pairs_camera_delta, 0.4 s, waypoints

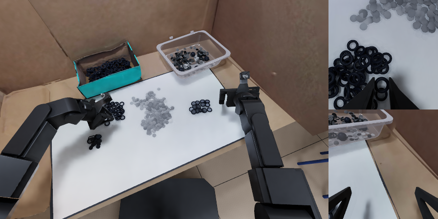R 304 -83 637, 10 -47 88, 99 -5 -14, 99. L -228 32 617, 45 18 87, 52 74 -42, 22. Base. Camera 590, 0 -50 -87

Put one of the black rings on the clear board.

R: position x=+0 y=+0 z=+0 | L: position x=+2 y=+26 z=-12 rotation rx=-0.9 ry=-6.1 rz=-8.0 grip=-3 | base forward=+0 left=+0 turn_left=-0.1
